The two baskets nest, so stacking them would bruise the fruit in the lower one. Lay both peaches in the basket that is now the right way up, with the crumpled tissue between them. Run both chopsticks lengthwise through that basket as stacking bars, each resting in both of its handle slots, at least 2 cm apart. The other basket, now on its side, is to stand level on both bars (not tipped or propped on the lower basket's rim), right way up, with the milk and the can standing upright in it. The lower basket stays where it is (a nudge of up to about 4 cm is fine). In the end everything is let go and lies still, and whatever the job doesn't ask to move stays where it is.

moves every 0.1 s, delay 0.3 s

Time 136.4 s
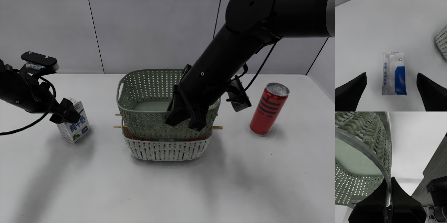C543 R504574323453588504500505400004 L437592347523587544589499454085

R499500498500500500505 L502505500499500500471
R500500498 L501505501499501500484
L501504500499501500489
R500501498 L501504500499500500491
L501503500499500500491
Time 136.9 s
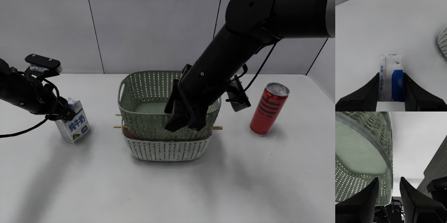C543 R503574324452588505500506400035 L438593348523586545589499455033

L501503500499500500491
R504491499 L501503500
R508483499 L501502500
R516473498502498497500 L501502499
R523466499505496494500 L500502499
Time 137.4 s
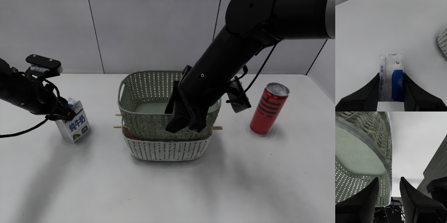C543 R504574323452588505500505400035 L438593348523586545589500454032

R536467505512489486500 L500496499
R546472510518484479500 L500490499
R556480516524478473511 L500479498
R563485520527474470511 L500468498
R567491524528471469522 L500465499
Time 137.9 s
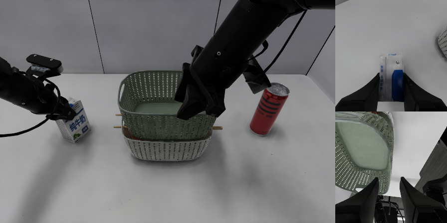C543 R510564323458590508508513401035 L438593348523587544589499454032

R569496525527470468518 L500464502503500500490
R569503527525469467526 L499469507506499500490
R568505529524468466518 L499473508507499500490
R566511530522467465524 L499477507507500500490
R563514529519467464517 L499478507507500499490
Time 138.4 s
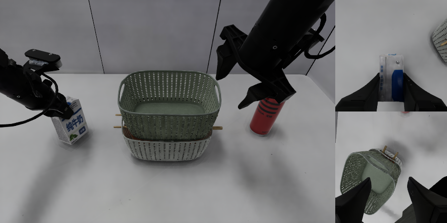C543 R534559330488594532552533421066 L438590346523590538589497454032

R554516526515470467508 L499478507507500499490
R545515522512474470500 L499478507507500499490
R532510517509480477500 L499482507506500500490
R522505513506486483500 L499488505504500500490
R513500508504492490500 L499494503
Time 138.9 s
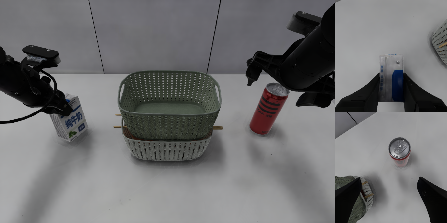C543 R558567339510584553590515460095 L439587346523589540589498454032

R507499505502495495500 L499498501
R504499503501497497500
R503498503501498498500
R503498502
R503498502
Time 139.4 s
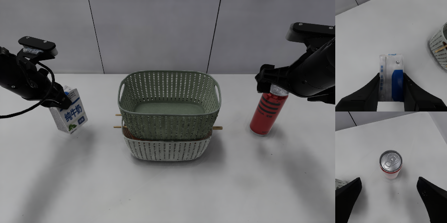C543 R564569342514579560597502474095 L439583348523587543589499454032

R503499502
R502499502
hold
hold
hold
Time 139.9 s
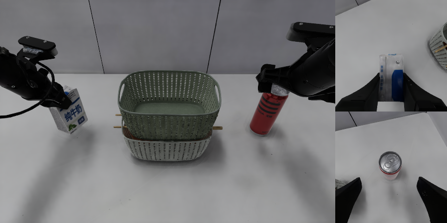C543 R565569343515578561597501475095 L439583348523587543589499454032

hold
R501505505 L501492500
R502511509 L503483500499501500490
R505523519 L512463499499503500490
R506532526 L520448497498505500490
R506534527 L535438496498508499490
R505530526 L545435495498509498490
